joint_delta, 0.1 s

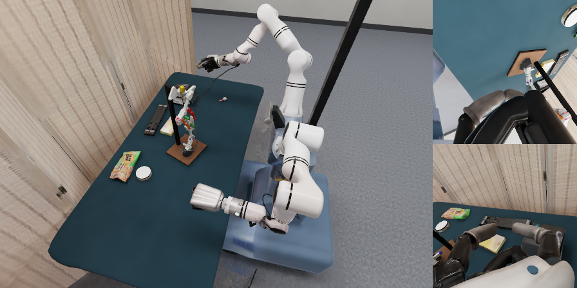R joints 68 -46 3 -106 26 54 36, 532 -386 289, 83 47 -29, 40 -87 -29, 20, tips 14 96 117, 4 117 149, -8 77 94, -25 82 78, -43 76 77. L joints -7 -50 4 -108 -88 -87 -173, 296 374 228, 31 -62 -73, 91 -3 41, 0, tips 14 98 106, 43 103 135, 34 76 79, 51 74 70, 61 81 51. Camera 133 785 1053, 15 -63 -76, -97 -24 0

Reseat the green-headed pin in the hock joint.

R546482529469590547522507t500500499i500500500l500500500 Lt500500500i500500500m500500500
